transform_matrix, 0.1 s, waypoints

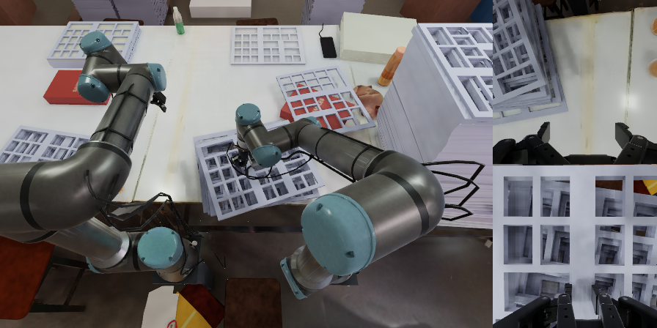R 338 20 95, -1 0 -100, -34 94 0, 29. L 490 378 244, 5 -23 -97, 2 97 -23, 87. Camera -171 19 984, 51 1 -86, 1 -100 -1
right matrix: -0.941 -0.339 -0.007 0.338 -0.339 0.941 -0.004 0.020 0.008 -0.002 -1.000 0.095; gripper: 0.029
left matrix: -0.999 0.016 0.051 0.490 0.005 0.974 -0.227 0.378 -0.053 -0.226 -0.973 0.244; gripper: 0.087

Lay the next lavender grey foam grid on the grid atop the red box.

right matrix: -0.940 -0.341 -0.006 0.340 -0.341 0.940 -0.005 0.020 0.007 -0.002 -1.000 0.097; gripper: 0.000
left matrix: -0.998 0.024 0.054 0.490 0.011 0.975 -0.222 0.379 -0.058 -0.221 -0.973 0.244
